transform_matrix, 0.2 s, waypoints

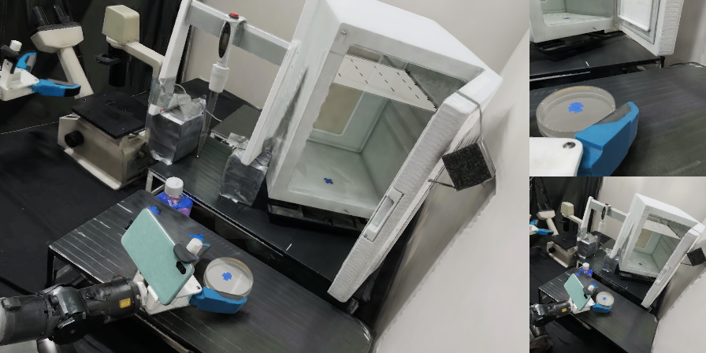R 284 -104 22, 91 -40 -15, -40 -92 0, 120. Camera -257 -303 631, 79 28 -54, 49 -82 29
matrix: 0.137 -0.401 0.906 0.284 -0.062 -0.916 -0.396 -0.104 0.989 -0.002 -0.150 0.022; gripper: 0.120

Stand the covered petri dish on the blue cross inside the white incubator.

matrix: 0.141 -0.410 0.901 0.286 -0.065 -0.912 -0.405 -0.106 0.988 -0.002 -0.155 0.014; gripper: 0.119
